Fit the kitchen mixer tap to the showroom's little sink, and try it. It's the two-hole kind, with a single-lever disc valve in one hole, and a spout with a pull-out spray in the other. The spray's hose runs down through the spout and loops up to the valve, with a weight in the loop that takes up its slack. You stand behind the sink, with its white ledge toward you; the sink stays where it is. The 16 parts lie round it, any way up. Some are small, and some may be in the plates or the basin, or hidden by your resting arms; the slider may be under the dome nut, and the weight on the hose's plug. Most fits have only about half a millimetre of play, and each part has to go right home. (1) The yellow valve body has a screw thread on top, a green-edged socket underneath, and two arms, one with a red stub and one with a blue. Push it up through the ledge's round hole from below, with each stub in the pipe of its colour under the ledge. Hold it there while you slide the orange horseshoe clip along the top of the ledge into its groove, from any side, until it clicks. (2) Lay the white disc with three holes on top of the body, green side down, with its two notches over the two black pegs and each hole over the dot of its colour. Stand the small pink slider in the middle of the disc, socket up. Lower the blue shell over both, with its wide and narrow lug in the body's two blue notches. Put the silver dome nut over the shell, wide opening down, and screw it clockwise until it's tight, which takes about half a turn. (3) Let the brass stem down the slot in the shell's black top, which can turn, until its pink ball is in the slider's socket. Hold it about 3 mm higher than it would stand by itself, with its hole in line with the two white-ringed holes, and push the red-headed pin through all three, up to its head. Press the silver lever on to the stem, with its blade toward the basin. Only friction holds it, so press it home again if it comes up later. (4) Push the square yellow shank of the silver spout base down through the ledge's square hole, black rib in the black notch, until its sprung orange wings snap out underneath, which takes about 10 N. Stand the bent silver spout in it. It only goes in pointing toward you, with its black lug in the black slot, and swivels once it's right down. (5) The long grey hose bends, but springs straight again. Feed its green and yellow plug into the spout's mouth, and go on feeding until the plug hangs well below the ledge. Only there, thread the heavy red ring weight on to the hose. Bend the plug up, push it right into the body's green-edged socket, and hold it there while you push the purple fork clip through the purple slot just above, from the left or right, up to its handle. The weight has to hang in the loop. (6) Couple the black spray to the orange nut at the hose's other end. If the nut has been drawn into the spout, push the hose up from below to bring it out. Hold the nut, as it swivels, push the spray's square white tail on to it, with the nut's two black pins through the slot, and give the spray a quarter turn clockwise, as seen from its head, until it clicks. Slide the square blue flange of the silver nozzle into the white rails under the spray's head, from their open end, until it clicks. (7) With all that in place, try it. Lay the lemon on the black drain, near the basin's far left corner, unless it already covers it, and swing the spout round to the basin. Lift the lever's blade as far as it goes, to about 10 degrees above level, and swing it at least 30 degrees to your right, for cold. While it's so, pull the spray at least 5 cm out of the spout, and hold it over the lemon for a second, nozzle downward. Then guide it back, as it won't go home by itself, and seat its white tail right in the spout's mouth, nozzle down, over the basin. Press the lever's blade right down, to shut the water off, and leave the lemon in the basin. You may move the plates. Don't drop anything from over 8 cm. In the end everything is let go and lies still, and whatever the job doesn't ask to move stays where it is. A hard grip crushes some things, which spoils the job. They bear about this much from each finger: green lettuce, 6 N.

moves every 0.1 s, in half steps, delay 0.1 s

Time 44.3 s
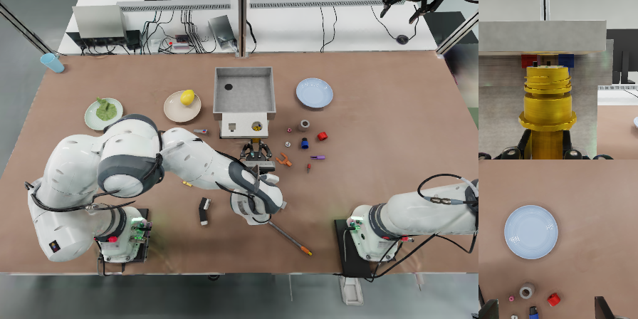C570 R623615410498600506597503475084e635567288 L516695349499500600600502501026e438607293

hold
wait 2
L499498502
L499496502
L499496502
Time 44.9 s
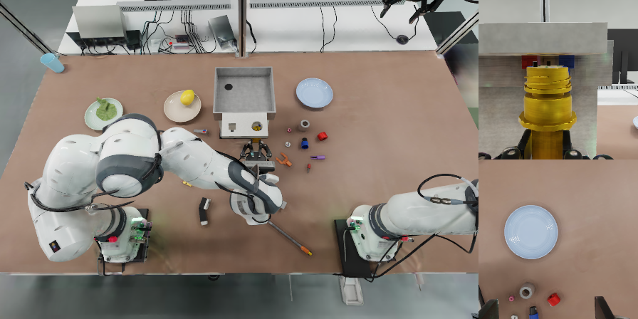C570 R623615410498600506597503475084e635567288 L516695349499500600600501501026e437606293

hold
hold
hold
hold
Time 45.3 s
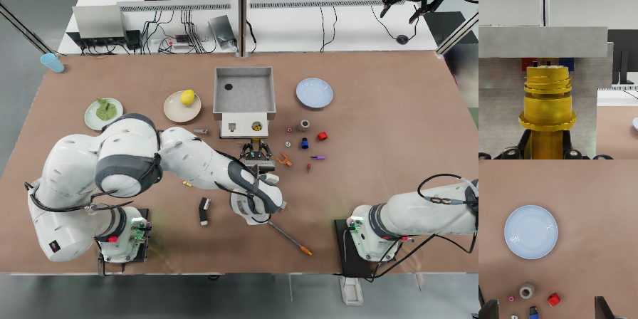C570 R623615410498600506597503475084e635567288 L516695349499500600600501501026e437606293

hold
L497498501
L497494501
L497496501
L497496501
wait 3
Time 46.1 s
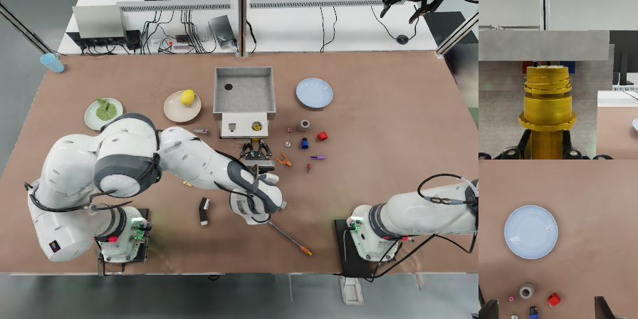C570 R623615410498600506597503475084e635567288 L516694349500500600600501500026e437605293

hold
L498498499
L498494499
L498496499
L498496499
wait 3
